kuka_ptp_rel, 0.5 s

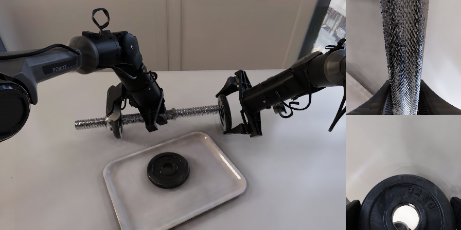R joints 4 130 -88 60 44 34, 502 -145 45, 35 61 -72, -84 -13 -52, 94. L joints -26 137 -116 -17 54 -111, 486 19 52, 24 -32 -92, 97 9 23, 25. Camera -2 -16 460, 77 1 -64, 0 -100 -2

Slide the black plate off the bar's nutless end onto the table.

R: PTP_REL {A1 -0.39, A2 -0.20, A3 0.57, A4 0.50, A5 -0.49, A6 -1.29}
R: GRIP(69.6)
L: PTP_REL {A1 0.04, A2 0.13, A3 -0.38, A4 0.04, A5 0.26, A6 -0.05}
L: GRIP(0.0)
